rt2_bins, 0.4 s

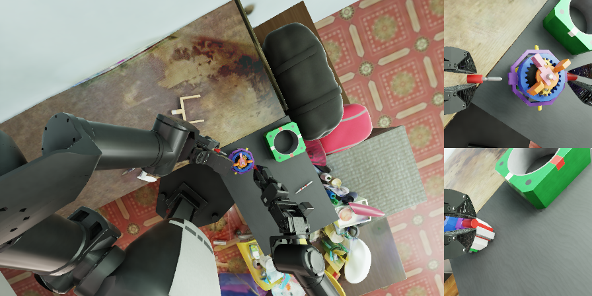R 389 -42 87, 18 54 -82, -90 -26 -36, 14. L 336 136 87, 11 -32 -94, -96 -26 -3, 14. Camera 416 173 819, -8 -7 -99, 66 -75 0

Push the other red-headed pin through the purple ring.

0 128 128 128 128 128 128 255 129 122 126 129 131 132 255
